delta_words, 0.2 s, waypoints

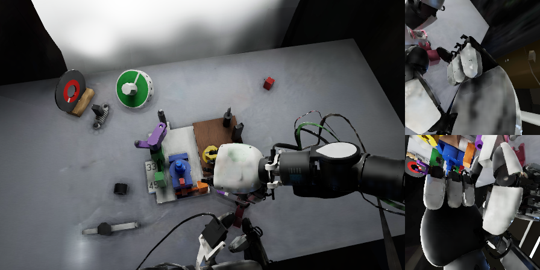R 70 578 134, -19 85 -49, 94 0 -35, 20, tips 43 96 68, 46 50 73, 27 74 4, 40 74 -9, 51 73 -27. L 78 587 76, 10 75 65, 95 13 -28, 15, tips 36 -93 68, 35 -51 69, 12 -75 5, 24 -77 -10, 38 -77 -26. Camera 640, 0 90 43, 100 0 0

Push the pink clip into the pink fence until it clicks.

R right 0 tipaway 0 close 20t500500500 L right 3 up 3 away 9 tipright 1 close 15t500500500
